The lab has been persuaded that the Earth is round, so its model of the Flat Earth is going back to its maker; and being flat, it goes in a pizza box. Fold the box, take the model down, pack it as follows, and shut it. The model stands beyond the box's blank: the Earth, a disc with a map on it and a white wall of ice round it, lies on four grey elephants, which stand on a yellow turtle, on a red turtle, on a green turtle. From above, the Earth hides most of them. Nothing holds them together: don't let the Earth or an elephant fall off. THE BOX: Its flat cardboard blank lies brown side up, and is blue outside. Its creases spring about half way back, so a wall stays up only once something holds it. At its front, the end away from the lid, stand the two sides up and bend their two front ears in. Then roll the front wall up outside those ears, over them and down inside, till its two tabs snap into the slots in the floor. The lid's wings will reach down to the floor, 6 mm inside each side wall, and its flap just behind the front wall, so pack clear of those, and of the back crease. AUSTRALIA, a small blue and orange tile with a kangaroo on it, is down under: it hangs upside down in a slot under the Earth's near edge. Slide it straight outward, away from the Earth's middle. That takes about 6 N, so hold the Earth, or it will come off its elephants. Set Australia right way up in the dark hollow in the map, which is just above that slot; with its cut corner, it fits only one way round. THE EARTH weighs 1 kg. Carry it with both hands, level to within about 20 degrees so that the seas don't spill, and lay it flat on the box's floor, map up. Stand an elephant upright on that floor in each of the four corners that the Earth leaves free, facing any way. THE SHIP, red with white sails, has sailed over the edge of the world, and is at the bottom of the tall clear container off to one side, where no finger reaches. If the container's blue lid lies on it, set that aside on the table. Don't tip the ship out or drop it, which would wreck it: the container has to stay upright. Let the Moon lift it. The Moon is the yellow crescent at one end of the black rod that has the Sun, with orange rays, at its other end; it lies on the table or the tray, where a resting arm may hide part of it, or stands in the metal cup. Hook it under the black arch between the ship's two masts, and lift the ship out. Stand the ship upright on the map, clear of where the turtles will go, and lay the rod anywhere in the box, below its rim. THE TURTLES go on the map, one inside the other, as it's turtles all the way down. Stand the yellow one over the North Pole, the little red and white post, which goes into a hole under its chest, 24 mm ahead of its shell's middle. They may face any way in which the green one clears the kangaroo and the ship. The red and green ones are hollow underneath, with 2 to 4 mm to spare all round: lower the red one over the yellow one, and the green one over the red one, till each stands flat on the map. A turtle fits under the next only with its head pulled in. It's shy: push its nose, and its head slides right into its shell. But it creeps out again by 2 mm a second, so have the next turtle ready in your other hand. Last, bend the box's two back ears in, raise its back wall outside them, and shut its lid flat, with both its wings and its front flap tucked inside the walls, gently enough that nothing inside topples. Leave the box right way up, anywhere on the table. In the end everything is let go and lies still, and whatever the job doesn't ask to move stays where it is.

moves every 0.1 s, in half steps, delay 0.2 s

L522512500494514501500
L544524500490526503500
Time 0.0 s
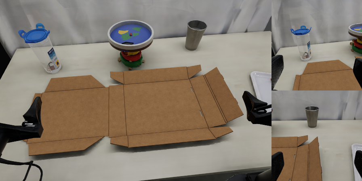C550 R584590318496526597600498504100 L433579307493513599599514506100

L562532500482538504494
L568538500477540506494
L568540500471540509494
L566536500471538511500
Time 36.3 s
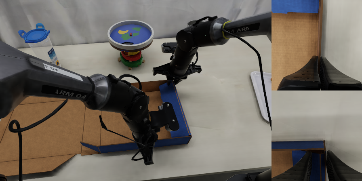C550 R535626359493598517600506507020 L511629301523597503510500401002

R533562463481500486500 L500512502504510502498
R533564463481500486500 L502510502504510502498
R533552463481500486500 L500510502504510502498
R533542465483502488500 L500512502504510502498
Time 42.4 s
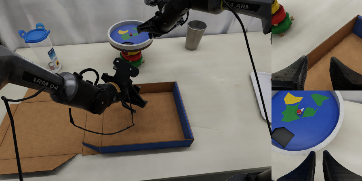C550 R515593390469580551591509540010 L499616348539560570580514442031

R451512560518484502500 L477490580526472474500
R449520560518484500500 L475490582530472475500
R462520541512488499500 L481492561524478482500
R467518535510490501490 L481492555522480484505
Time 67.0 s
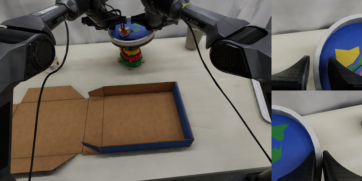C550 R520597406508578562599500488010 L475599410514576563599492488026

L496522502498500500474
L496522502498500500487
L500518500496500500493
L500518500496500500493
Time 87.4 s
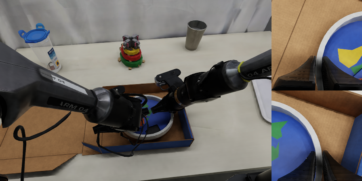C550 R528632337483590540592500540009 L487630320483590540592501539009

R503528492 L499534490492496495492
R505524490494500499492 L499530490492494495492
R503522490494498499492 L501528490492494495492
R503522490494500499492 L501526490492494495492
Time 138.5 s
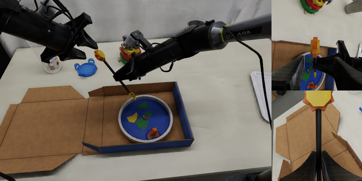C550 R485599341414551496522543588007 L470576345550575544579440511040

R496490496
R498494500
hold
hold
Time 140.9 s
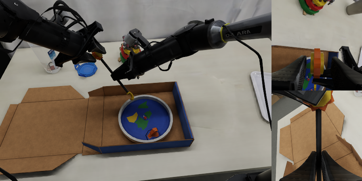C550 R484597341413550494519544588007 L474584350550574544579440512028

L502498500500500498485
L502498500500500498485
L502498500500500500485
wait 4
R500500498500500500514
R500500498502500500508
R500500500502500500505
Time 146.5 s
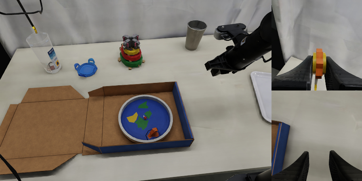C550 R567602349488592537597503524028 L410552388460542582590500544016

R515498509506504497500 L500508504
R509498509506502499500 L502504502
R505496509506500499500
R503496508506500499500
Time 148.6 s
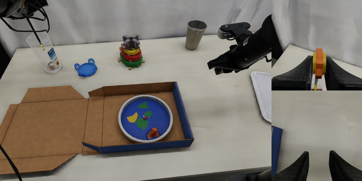C550 R570602350492591540598500520028 L407572392462552576590502543016

L496520518496500496490
L494520518
L497516512
L497512510498500498490
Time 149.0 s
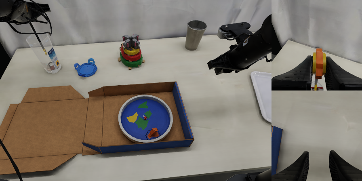C550 R570602350492591540598500520028 L406578395463556574590502543016

L497510512
L497510512498500498490
L497512512496500496490
L497510512
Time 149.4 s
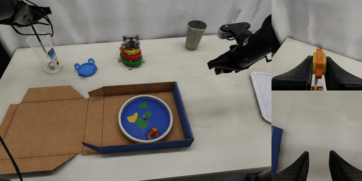C550 R570602350492591540598500520028 L406581396464557573590502543016

L497508510
L497506506
L498500504
L500496504
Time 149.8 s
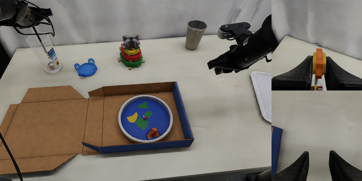C550 R570602350492591540598500520028 L405584397465559572590502543016

L500496504
L500496502
L500496502
L500496502
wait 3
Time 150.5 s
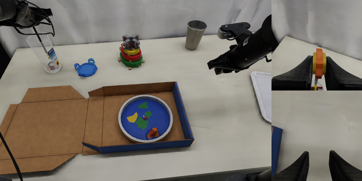C550 R570602350492591540598500520028 L405583398465559573590501543016

hold
hold
L491506505
L483512511
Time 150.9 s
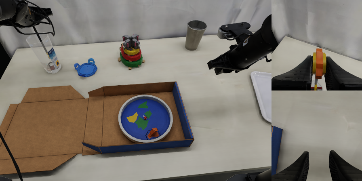C550 R570602350492591540598500520028 L405583398465559573590501543016

L485510509
L491506505
L500506504
L502510504
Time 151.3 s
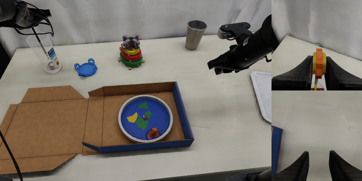C550 R570602350492591540598500520028 L403585398464560572590501544016

L502518504
L502526502
L500532500
L500532498
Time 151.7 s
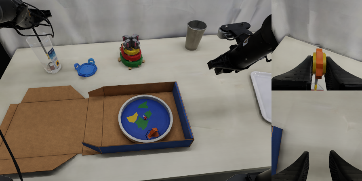C550 R570602350492591540598500520028 L403587399464559573590500544016

L502530498
L502530498
L502522498
L502514498
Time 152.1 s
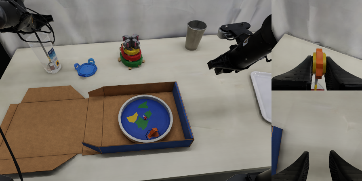C550 R570602350492591540598500520028 L403591399464559573590501544016

L502510498
L502508498
L502506496
L504508496
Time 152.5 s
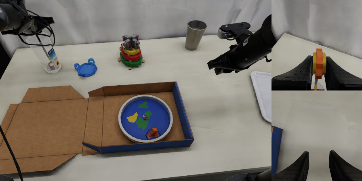C550 R570602350492591540598500520028 L403592399464559573590501544016

L507506493
L511502491
L511498487
L509492487
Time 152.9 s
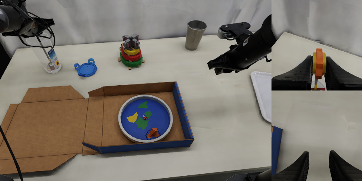C550 R570602350492591540598500520028 L403594399464560572590501544016

L511486491
L510488497
L510482495
L511478491
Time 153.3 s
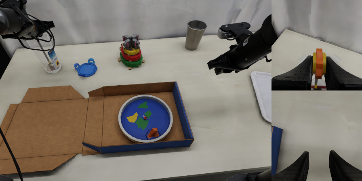C550 R570602350492591540598500520028 L403594397464560572590501544016

L511468491
L511464493
L509462495
L507460495
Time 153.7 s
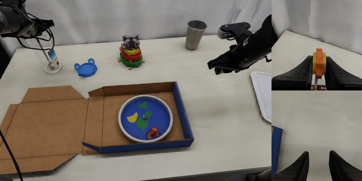C550 R570602350492591540598500520028 L404592396465559572590501543016

L504456496
L504452498
L504460498
L504470500
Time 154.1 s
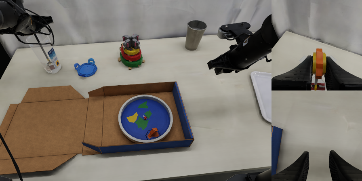C550 R570602350492591540598500520028 L404589395465560572590501543016

L504480500
L504482500
L504482500
L504482500
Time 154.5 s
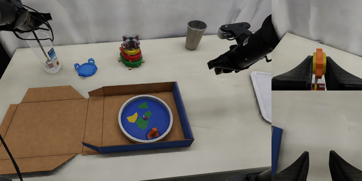C550 R570602350492591540598500520028 L404586395465560572590501543016

L504484500
L504488500
L502494500
hold
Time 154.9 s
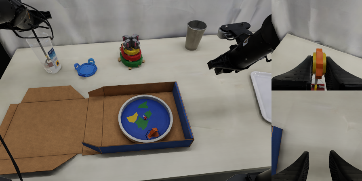C550 R570602350492591540598500520028 L405584395464559572590501544016

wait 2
L503478494502500502490
L507456489506500503490
L510436483510500505490
L512428481512500505490
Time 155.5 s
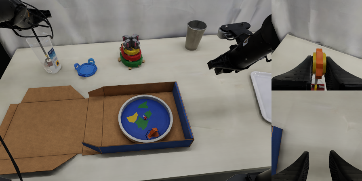C550 R570602350492591540598500520028 L405582395464558573590501544016

L510432479511500507490
L508436479509500507490
L506438478509500507490
L508438479507500507490
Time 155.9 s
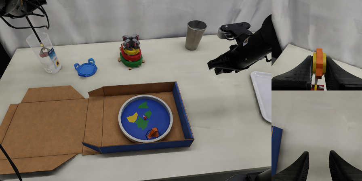C550 R570602350492591540598500520028 L407569393463552577590500543016

L508436481507500507490
L508432481507500507490
L508428483509500507490
L508426483511500507490
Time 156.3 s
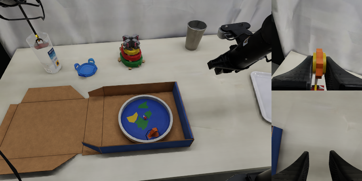C550 R570602350492591540598500520028 L408557389461546580590501544016

L507432485510500505490
L505438484508500505490
L503462490506500505490
L502484496
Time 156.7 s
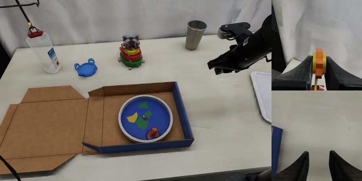C550 R570602350492591540598500520028 L409546387460540582590501544016

L526502496498502500490
L549512492494502499490
L563514488492502497490
L563514488492502497490
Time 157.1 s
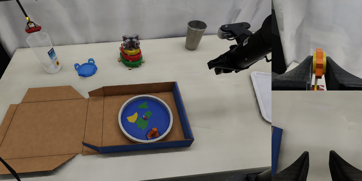C550 R570602350492591540598500520028 L412542386460539583590501543016

L566522486492502497490
L568528484490502497490
L570540484490502499490
L568550484490500499490
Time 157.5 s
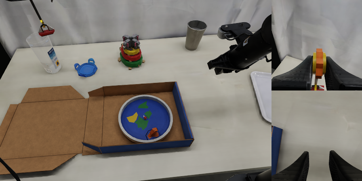C550 R570602350492591540598500520028 L424544384463543582591500541016

L561554487492500499490
L555556489492500499490
L553556491492500499490
L553558491492500499490
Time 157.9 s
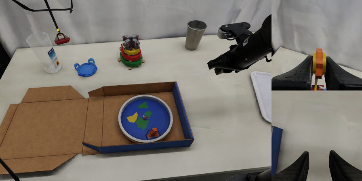C550 R570602350492591540598500520028 L436549381465547581592500540016

L551562492492500501490
L549562492492500501490
L547562492490500501490
L547560492490500501490
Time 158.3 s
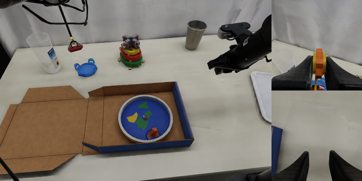C550 R570602350492591540598500520028 L446556379467550580592499538016

L549562492490500501490
L551564490492500501490
L553564491492500503490
L551564490492500503490
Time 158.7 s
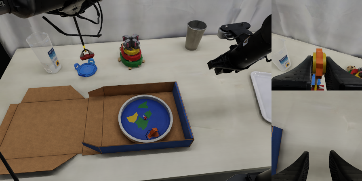C550 R570602350492591540598500520028 L455563377469553579593498537016

L549562490492500503490
L545560490492500503490
L549562490492500503490
L553566489490502503490
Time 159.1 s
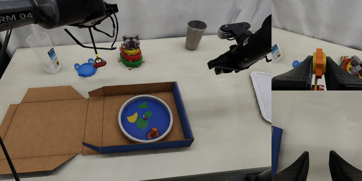C550 R570602350492591540598500520028 L465571376472556578593498536016

L543564492492500503490
L531558495494500503490
L512554497
L502550500
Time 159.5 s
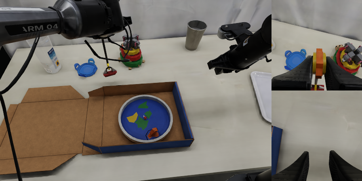C550 R570602350492591540598500520028 L474579374473559576594499534016

L496550502
L498552502
L500540502
L500528502
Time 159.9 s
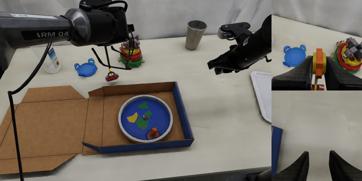C550 R570602350492591540598500520028 L474585373472560575593499536016

L495524508
L491526513
L488530517
L486530519
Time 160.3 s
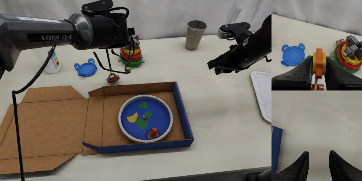C550 R570602350492591540598500520028 L475587374473560575594499535016

L484528521
L484526521
L486524521
L488522523
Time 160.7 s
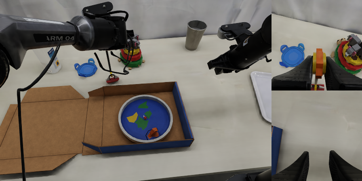C550 R570602350492591540598500520028 L474590376473560575594500534016

L488522523
L488524523
L490520517
L493516511
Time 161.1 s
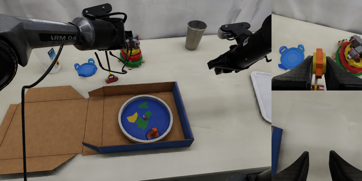C550 R570602350492591540598500520028 L473592378473560575594500534016

L491512513
L488510519
L486512521
L486512521
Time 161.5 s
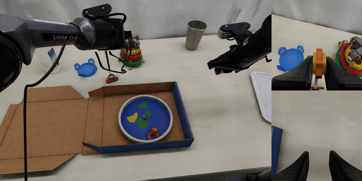C550 R570602350492591540598500520028 L472593380473560575594499535016

L488514519
L488512519
L491514513
L491514507
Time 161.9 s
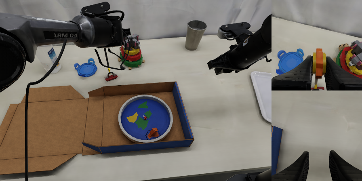C550 R570602350492591540598500520028 L471593383473559576594499535016

L494514503
L494514503
L494514503
L494514503
L494512503
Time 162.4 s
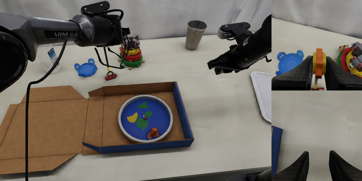C550 R570602350492591540598500520028 L471593384473559576594500534016

L498508502
L500506500
L500502500
hold
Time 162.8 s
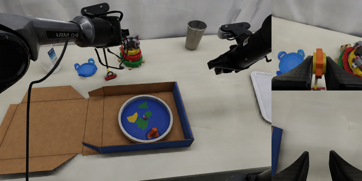C550 R570602350492591540598500520028 L470594384472560575594500535016

hold
L500504502
L498506504
L497504510
L495502514
L495500514
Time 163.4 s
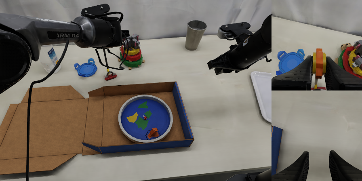C550 R570602350492591540598500520028 L470595384472560575594501534016

L495498514
L495498516
L495498512
L495500506
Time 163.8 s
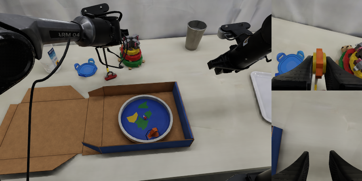C550 R570602350492591540598500520028 L469595387472560575594501535016

hold
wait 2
L500474500500498498508
L500450498
L498426498
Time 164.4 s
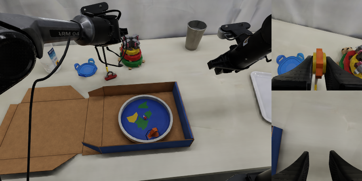C550 R570602350492591540598500520028 L469595388472560575594501534016

L494408495
L495412490499502506500
L498422482495506510500
L500458474488516517500
